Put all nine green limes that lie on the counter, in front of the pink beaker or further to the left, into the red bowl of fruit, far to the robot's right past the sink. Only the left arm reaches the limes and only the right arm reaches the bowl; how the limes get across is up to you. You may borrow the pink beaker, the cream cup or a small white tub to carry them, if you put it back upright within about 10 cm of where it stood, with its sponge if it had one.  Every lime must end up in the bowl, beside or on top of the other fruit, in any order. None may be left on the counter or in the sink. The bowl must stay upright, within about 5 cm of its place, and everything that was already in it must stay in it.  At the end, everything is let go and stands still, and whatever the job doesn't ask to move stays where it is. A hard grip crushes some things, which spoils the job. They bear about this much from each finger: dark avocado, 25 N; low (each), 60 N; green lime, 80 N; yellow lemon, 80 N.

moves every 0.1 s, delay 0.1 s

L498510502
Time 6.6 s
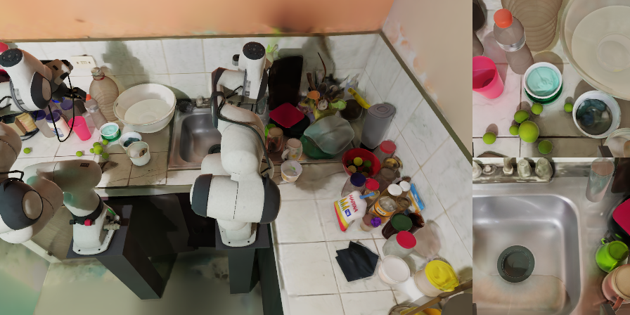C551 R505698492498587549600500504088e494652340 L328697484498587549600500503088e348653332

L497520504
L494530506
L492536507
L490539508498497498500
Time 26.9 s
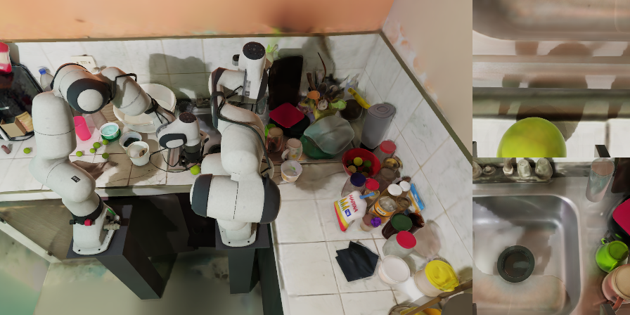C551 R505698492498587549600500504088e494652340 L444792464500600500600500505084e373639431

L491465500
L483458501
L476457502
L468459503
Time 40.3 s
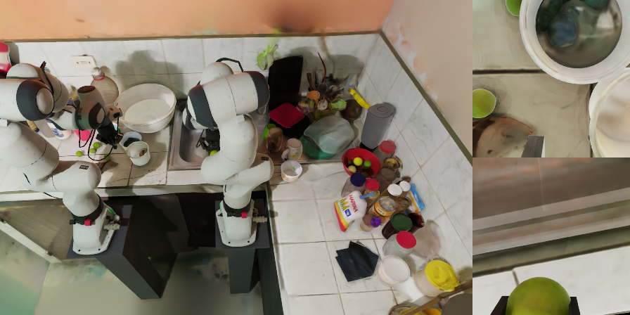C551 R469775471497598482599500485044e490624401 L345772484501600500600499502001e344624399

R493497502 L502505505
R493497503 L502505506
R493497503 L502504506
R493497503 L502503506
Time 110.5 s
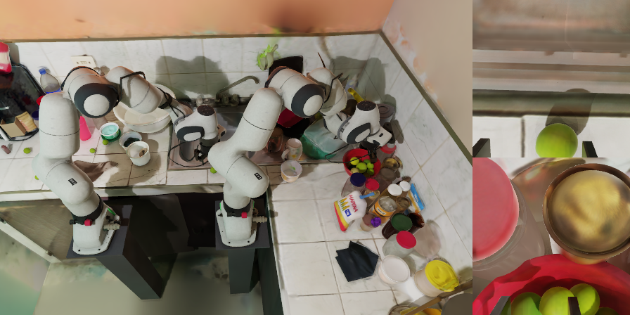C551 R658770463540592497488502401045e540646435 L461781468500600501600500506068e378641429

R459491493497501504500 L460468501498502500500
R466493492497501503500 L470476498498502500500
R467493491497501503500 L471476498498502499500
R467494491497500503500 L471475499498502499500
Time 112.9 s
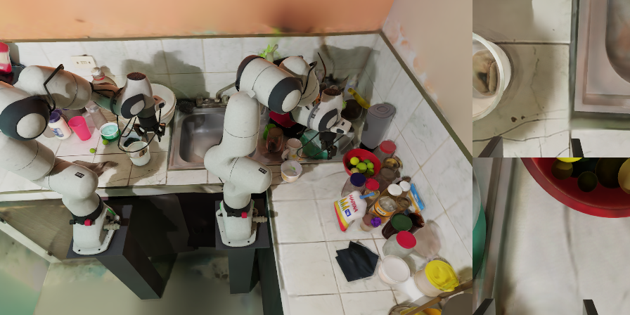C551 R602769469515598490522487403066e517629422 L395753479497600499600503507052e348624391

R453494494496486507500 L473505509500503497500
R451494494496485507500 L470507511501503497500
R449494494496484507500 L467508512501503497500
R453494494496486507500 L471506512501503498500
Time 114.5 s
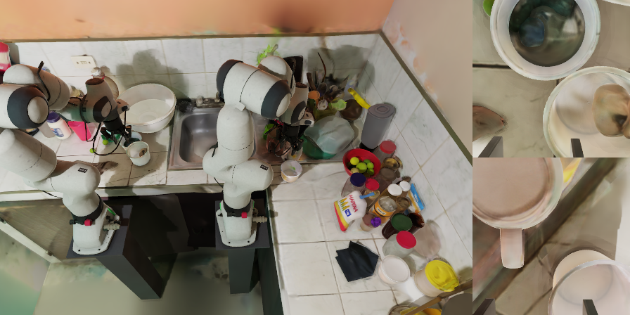C551 R555770474499599484573490432066e505625410 L353765486501600500600499508052e343624394

R450495493501487504500 L461517518500503501500
R448495493501486504500 L458517519500503501500
R454495492501488504500 L462515519500504501500
R451495492501487504500 L459515521500504501500
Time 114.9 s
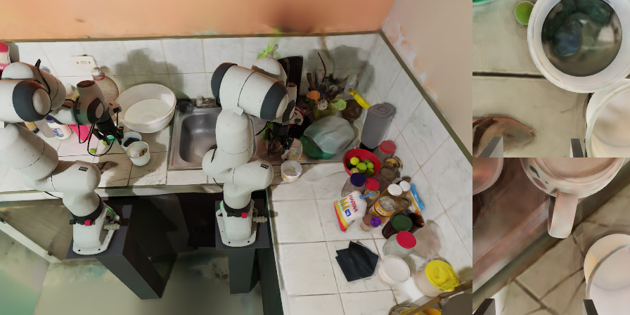C551 R542770475499599484581492442066e503624406 L342769487501600499600499508052e342624399

R449495491501486504500 L456516522500504501500
R455495491501488503500 L461514522500504501500
R452495490501488503500 L457516522500504502500
R450496489501487503500 L455517523500504502500
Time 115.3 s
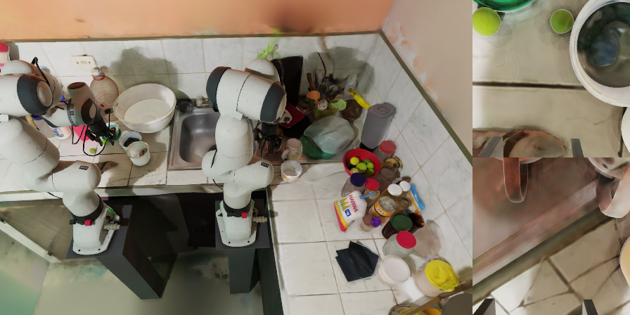C551 R530770476498599484588494453066e501624403 L332772489502600500600498508052e341625404

R456496489501489503500 L459516522500504502500
R454497488501488503500 L455517522500503502500
R453498488501488503500 L453518522500503502500
R458498488501490503500 L458516520500503501500
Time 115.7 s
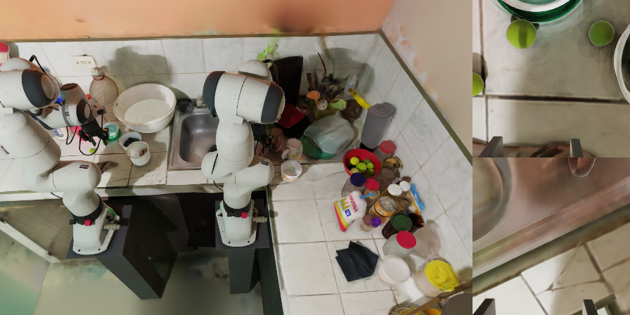C551 R518771476498599484593496464066e499624400 L321775492501600500600499508052e339626411

R456500487501490502500 L455518521499503501500
R454501487501489502500 L454519521500503501500
R460501487502491502500 L460517521
R458503487502491502500 L468515519
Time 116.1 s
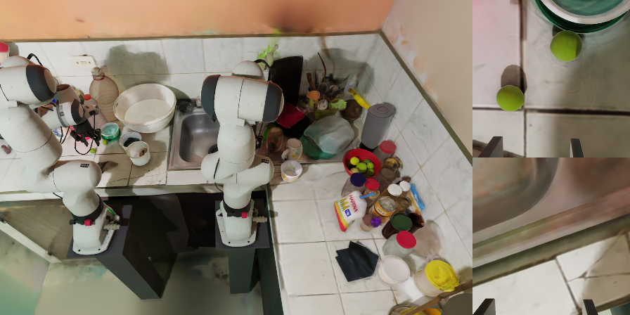C551 R506772474498598483596497473066e498624399 L309778494500600500600500507052e337627417

R456505486502492502500 L477513517
R462504487502493502500 L484510516
R460506486502494501500 L489508515
R459508485502496501500 L491506514
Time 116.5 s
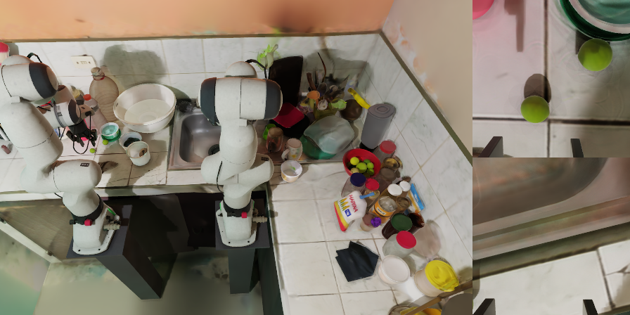C551 R494774473498599483598499481066e497624399 L305780495499600499600501506052e336629420

R464508485502497501500 L492506513
R463511484 L493506512
R463513483 L493506512
R466513484 L493506512
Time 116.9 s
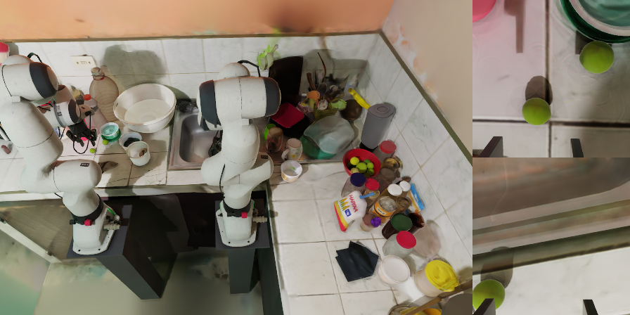C551 R482776471496599485599501485066e496624399 L305780496500600499600501506052e336629422

R469513485 L493506510
R475513486 L495505507
R479513487 L498503504
R483513488499502498500
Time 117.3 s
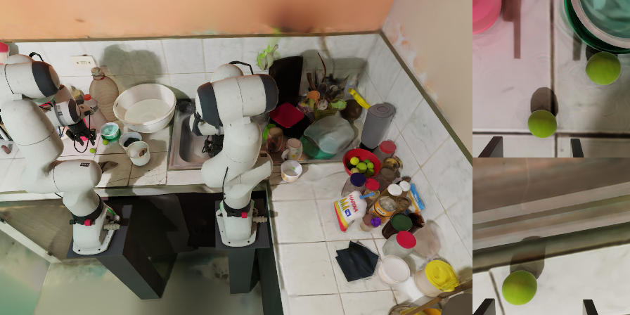C551 R474778468496599486599502486066e495624400 L303782499500600500600500505052e335630424

R486512489499502498500 L502498500
R488510490499502499500 L502497499
R489509490 L502497499
R493508492 L502497499
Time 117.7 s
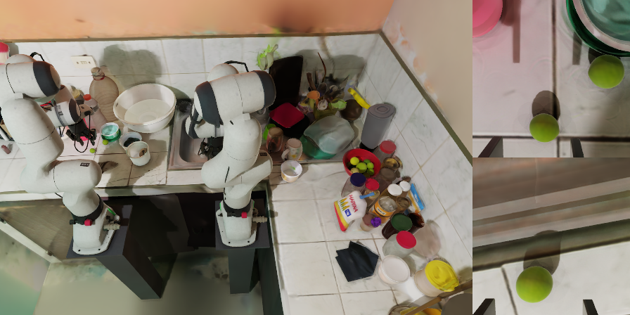C551 R470780467497599485599501486066e494624402 L303782499499600499600501505052e335630425

R493507492 L502497499
R492508492 L502497499
R491508491 L502497499
R493507492 L502497499
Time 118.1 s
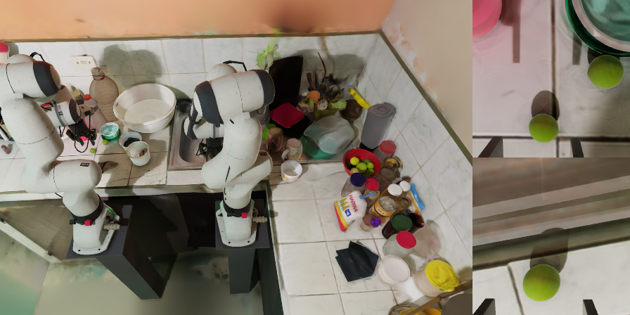C551 R468780466496599485599502486066e494624403 L303782499500600500600501505052e335630425

R495506492 L502497498
R498506493 L501498498
R498505494 L501499497
R499505494 L501500496
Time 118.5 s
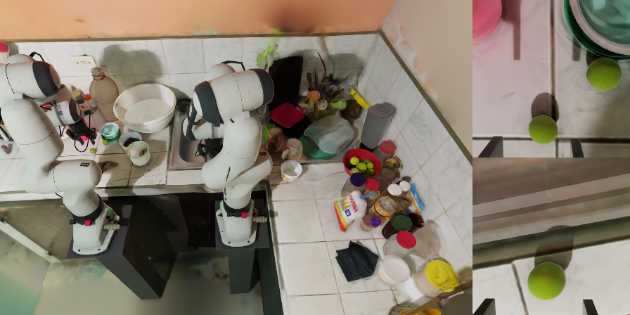C551 R467781466496599485599501486066e493624404 L303781500499600500600501505052e335630425

R499505494 L501500496
R499505494 L501500497
R500504495
R500502497
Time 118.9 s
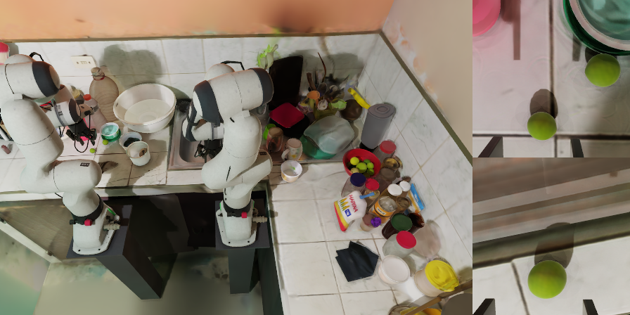C551 R467782465497599485599500484066e493624404 L304781499500600500600500505052e335630424

hold
hold
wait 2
R501508500 L500511500
R502517500 L500521499
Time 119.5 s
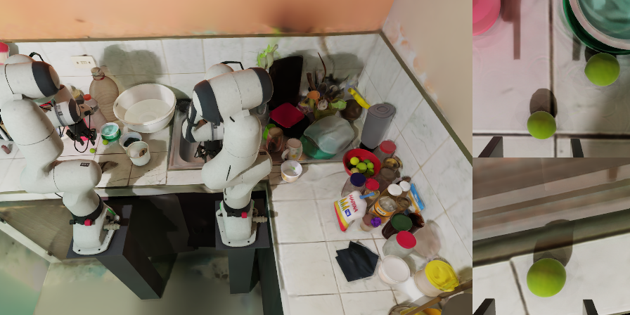C551 R467782465497599485599500484066e492624406 L304781498500600500600500505052e335630425

R503525499 L499530500
R502531498 L497539501
R502531499 L496540502
R501530500498498500500 L496539503
